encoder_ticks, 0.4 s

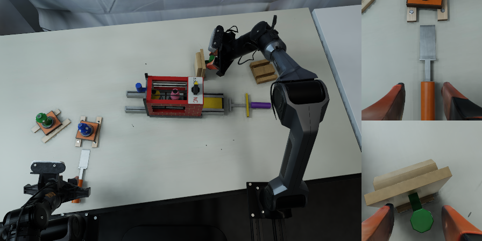R joints -2 128 -94 42 56 -90, 484 -197 85, 24 52 -82, 91 -41 0, 43. L joints 11 34 -12 -7 46 19, 132 291 98, 46 -4 -89, -18 -98 -5, 35. Camera 6 -2 869, 32 -7 -94, -14 -99 2
2027,3502,983,2528,2686,1022,43,2179,2436,1917,1971,2576,2267,35

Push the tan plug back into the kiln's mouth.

2026,3502,984,2528,2686,1022,6,2179,2436,1916,1971,2574,2266,35
